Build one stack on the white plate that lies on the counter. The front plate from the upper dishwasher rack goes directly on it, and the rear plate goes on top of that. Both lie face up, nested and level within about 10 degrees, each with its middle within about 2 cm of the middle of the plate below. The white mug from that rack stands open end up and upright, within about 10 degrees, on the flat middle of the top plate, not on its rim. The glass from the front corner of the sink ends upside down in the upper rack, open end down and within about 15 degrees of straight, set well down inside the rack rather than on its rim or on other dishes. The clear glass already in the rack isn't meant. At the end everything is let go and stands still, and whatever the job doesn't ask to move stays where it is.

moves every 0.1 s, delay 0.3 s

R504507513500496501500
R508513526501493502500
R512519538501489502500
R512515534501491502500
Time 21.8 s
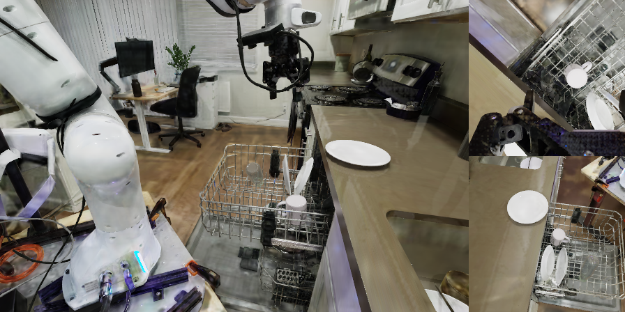C527 R534541402510599491448512584089e425464345

R514515537502490503500
R516514540502489503500
R517515545502487503500
R515511537502490503500
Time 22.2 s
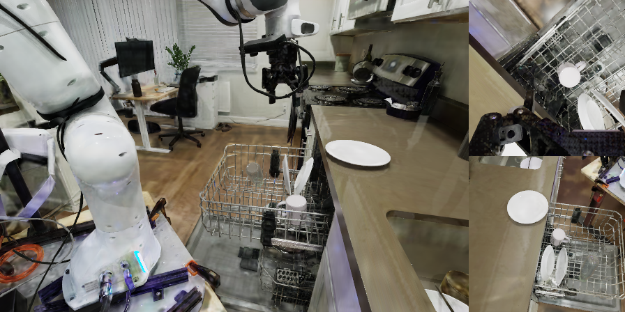C527 R536547410509599492441512580089e430463349

R515512539502490503500
R516513541502489503500
R517515546503488503500
R514512538502490503500
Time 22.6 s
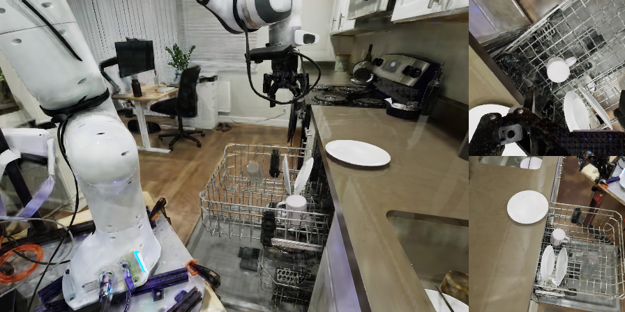C527 R539552419507600493433510573089e438464354

R515513539502490503500
R517514541502489503500
R518516547503487503500
R515512538503490503500
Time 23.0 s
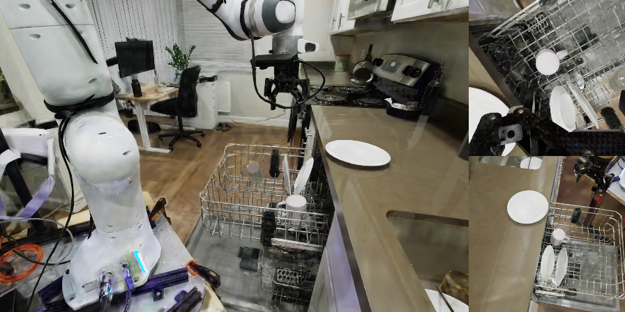C527 R542557429506600495426508566089e445465360

R515514540502490503500
R516515542502489503500
R518517547503488503500
R515513538503491503500
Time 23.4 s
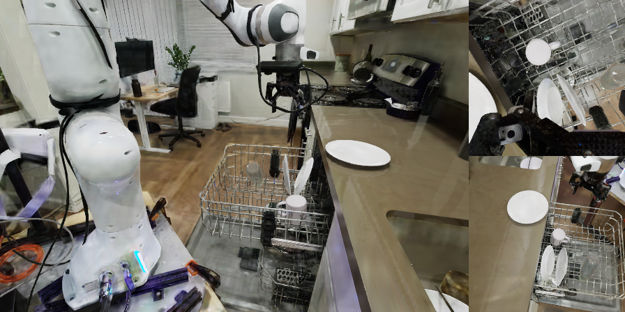C527 R545562439504600496419505559089e452468366

R515516538503491503500
R516519539502490503500
R517522544503488503500
R517527546503488503500
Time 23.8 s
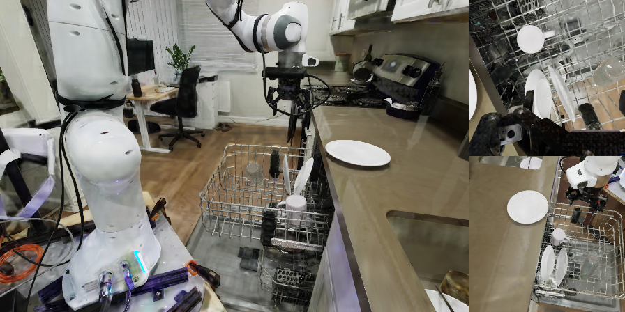C527 R548568448501600497414503551089e460472372

R517531546503488503500
R517533545503489503500
R517535543503490503500
R516535541503490503500
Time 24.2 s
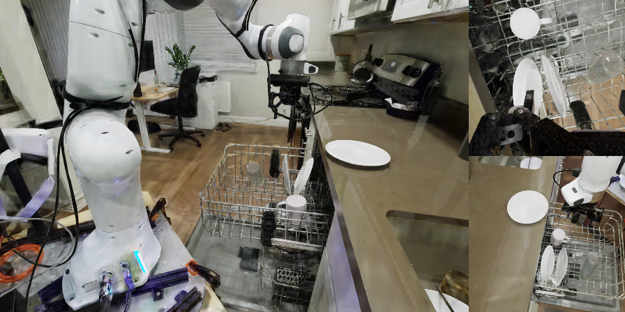C527 R551576458499600498409500541089e467477379

R516534539502491502500
R514525532502493502500
R513521528502493501500
R512517525502494501500
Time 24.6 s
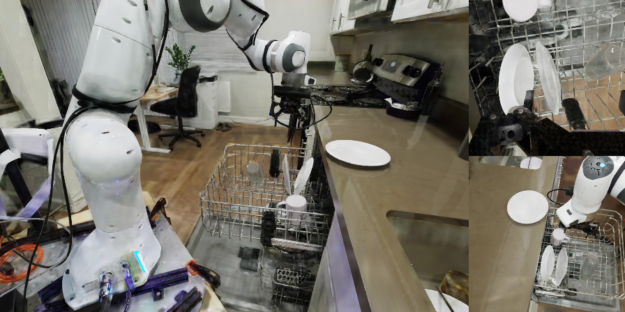C527 R554587468496600499406497533089e474485386

R511515522502494501500
R510513520502495500500
R508511517502496500500
R507508516501496500500
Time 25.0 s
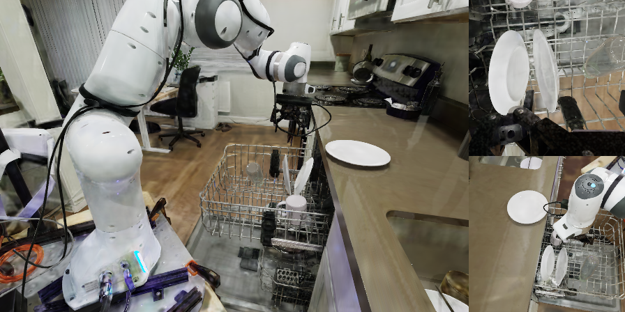C527 R556594474495600500404495528089e479492390

R507506514501497500500
R507506514501497500500
R507506512501497500500
R506506512501496500500
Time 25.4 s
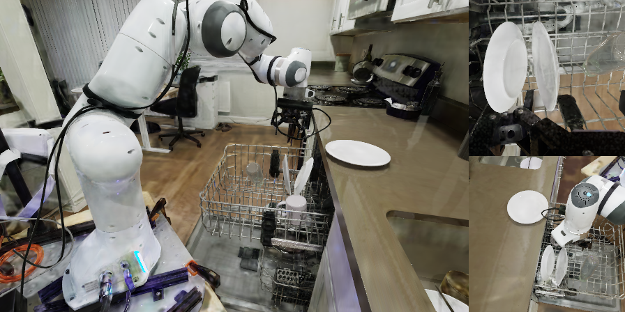C527 R557598476494600500403494525089e481496392

R506504510501497500500
R505501508
R504499507
R504497506
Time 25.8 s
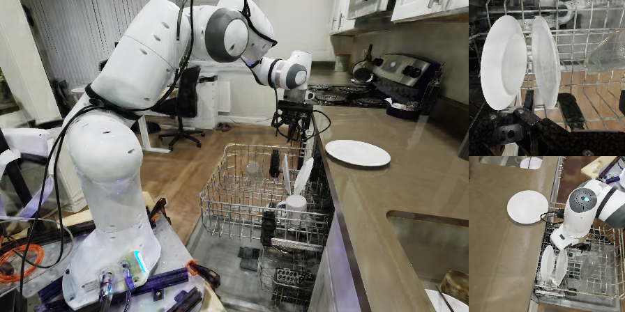C527 R557600478494600501403494524089e482498394

R503497506
R503497505
R502498504
R501500502
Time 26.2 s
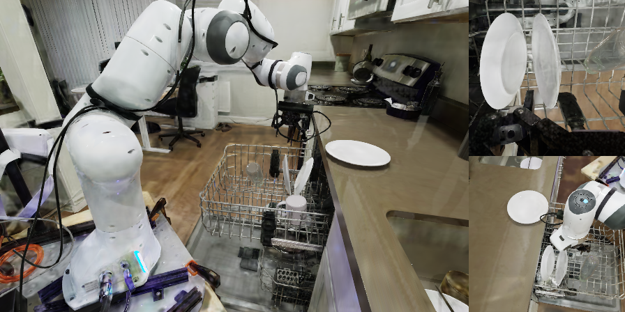C527 R558600479494600501403494523089e483499394

R500500501
hold
hold
hold
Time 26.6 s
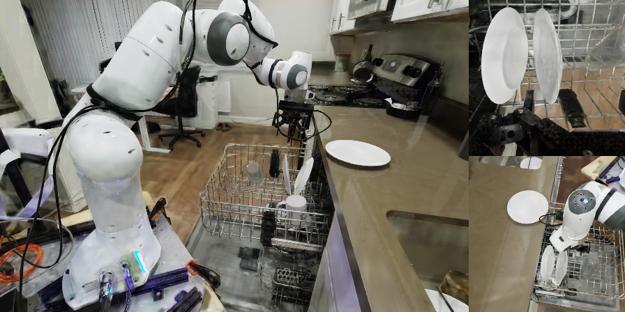C527 R559600480495600502403494522089e483499394

hold
hold
hold
R501515500500499502477
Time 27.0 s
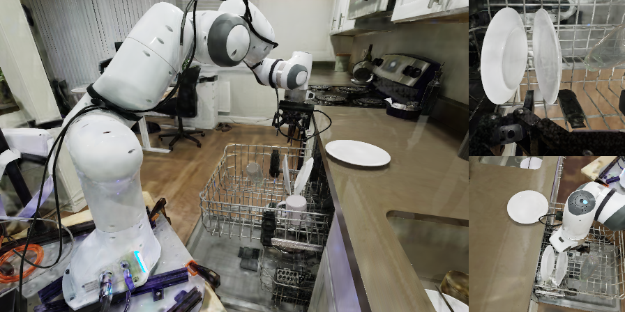C527 R558600480494600501403494522089e483500395

R502530501501498505477
R504536502501498506481
R505544503502499507470
R506545505503499508479
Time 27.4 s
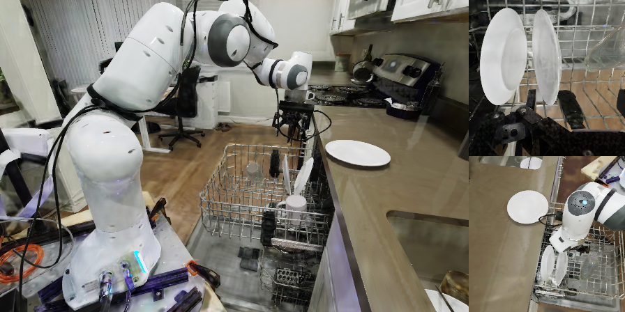C527 R558602480493600501402493521076e484502395

R506540506504499508480
R504534507504499506483
R503527507503500505492
R501521507503500504494
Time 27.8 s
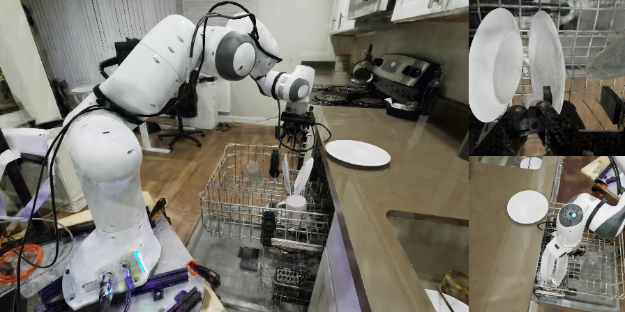C527 R559616479487599500403487519048e488509397

R500515507503501503500
R500512505503501502500
R500509504503501502500
R500509504503501501500
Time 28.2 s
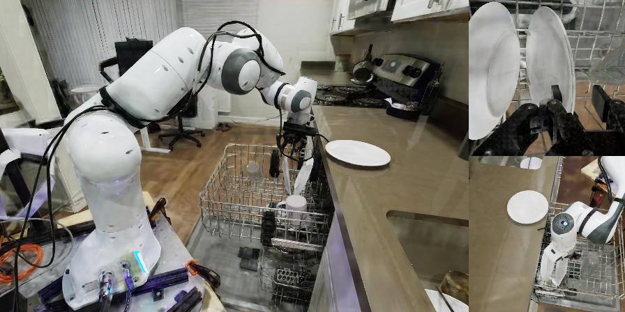C527 R559624480484599500403484518040e491516398

R500509505503501501500
R500510505503501501500
R500510505503501501500
R501508506503501500500
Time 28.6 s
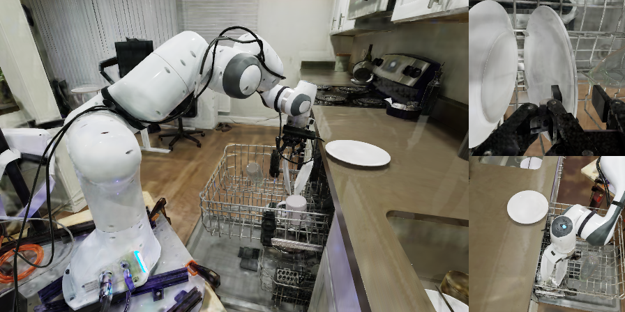C527 R558627480483599500403483518040e491518399

R502505506504501500500
R503503506504501500500
R503501506504501500460
R503501505504501500460
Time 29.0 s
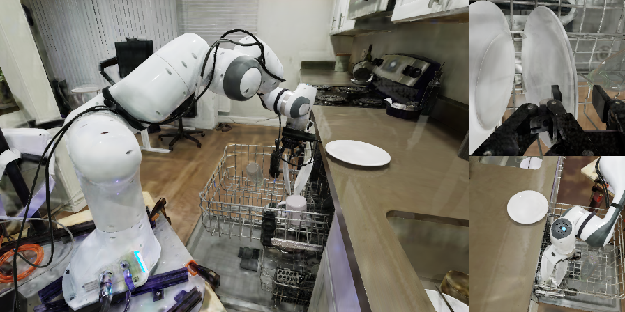C527 R558629480482598500403482518040e491519399

R503501505503501500464
R502501503503501500473
R501501502502501500482
R501501501501501500491
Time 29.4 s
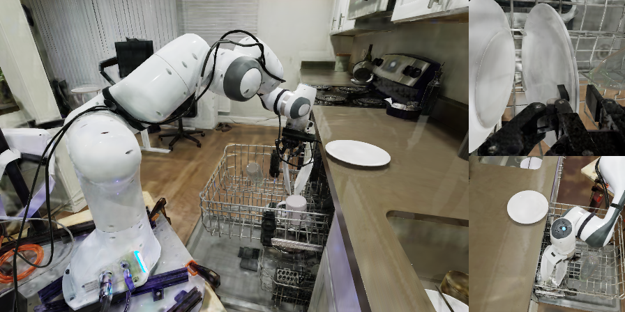C527 R558629481482598501403482517018e492519399

R500501501500501500493
R500501501500501499493
R500501501500501499493
hold
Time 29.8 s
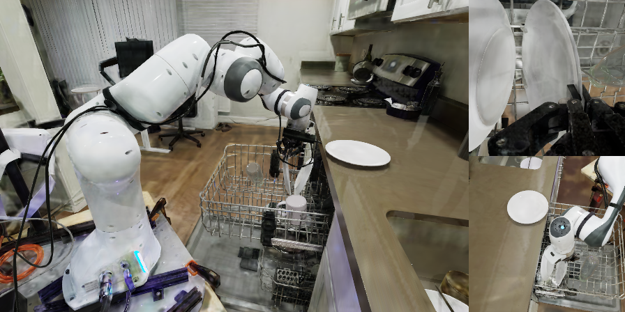C527 R559629481482598503403482517007e492519399

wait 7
R495484501
R491467502
R485445503
R479423503
R480431499
R475427490497500499493
R472427483495500498493
R470427473493501492493
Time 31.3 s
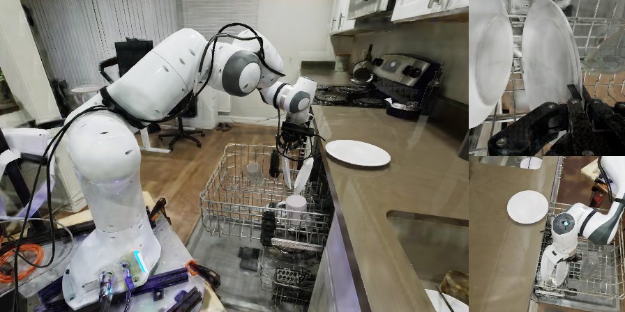C527 R557617486484599506403483518007e489513398

R469425465492501486493
R475443465492501487493
R476444459491501483493
R478445454491501479493
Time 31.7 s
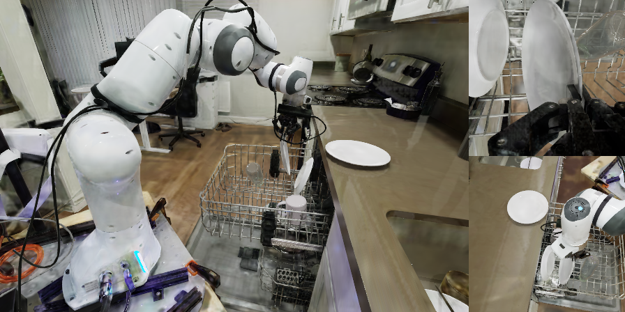C527 R553599486490599506402489518007e483500394

R479441449490502474493
R476434447491502472493
R479447455493502479493
R482449454494502479493
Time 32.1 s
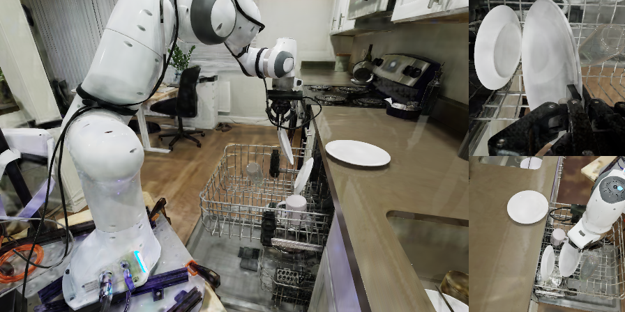C527 R548586480508600500402508519006e471485388

R489450452493502477493
R499454448493502474493
R504455446493502473493
R513464445494502474493
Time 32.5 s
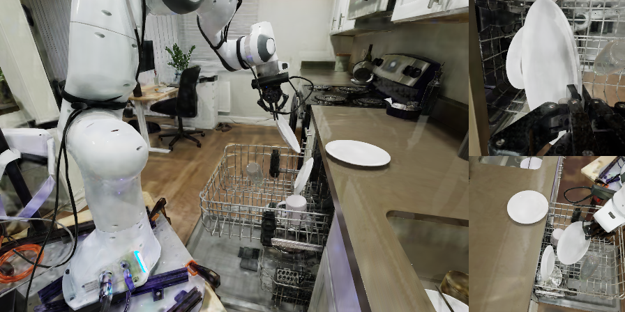C527 R543572472529595494406530518006e459474380

R522471444494502475493
R520479454496502481493
R525486458496502484493
R530490461497501484493
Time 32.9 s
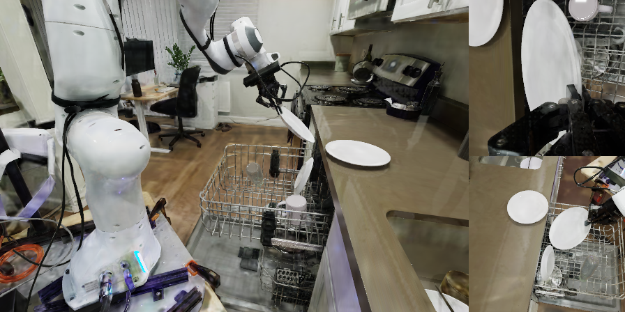C527 R547564460552585489417553517006e451469374

R536492460496501483493
R529490467497501487493
R531491467497502487493
R534491467497502486493
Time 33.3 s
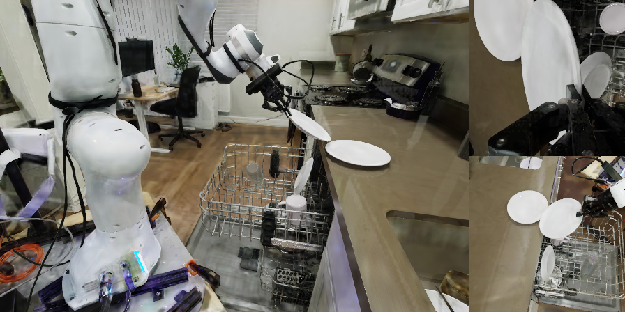C527 R554565451563576486425565515006e450468370

R540493465497502484493
R535494470497501486493
R537495470497501486493
R539495470497501485493
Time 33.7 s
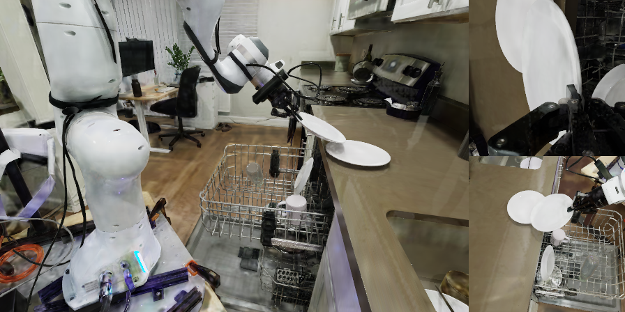C527 R562567443571569484433572514006e452468370

R543495467496502484493
R536493472497502487493
R534497474497502488493
R532498478498501489493
